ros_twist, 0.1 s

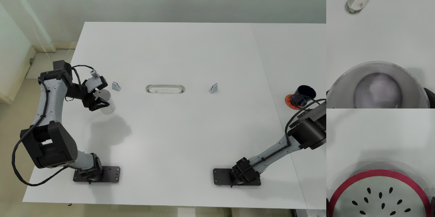R 243 -707 30, 21 -31 -93, -85 -53 -1, 95. L 289 282 199, 30 -56 -77, -87 -49 2, 80. Camera -165 7 899, 50 2 -87, 2 -100 0

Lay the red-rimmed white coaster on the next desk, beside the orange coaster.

right_twist: {linear: {x: 0.000, y: 0.000, z: 0.000}, angular: {x: -0.03, y: -0.02, z: 0.00}}
right_gripper: {position: 0.098}
left_twist: {linear: {x: 0.000, y: 0.000, z: 0.000}, angular: {x: 0.00, y: 0.00, z: 0.00}}
left_gripper: {position: 0.073}
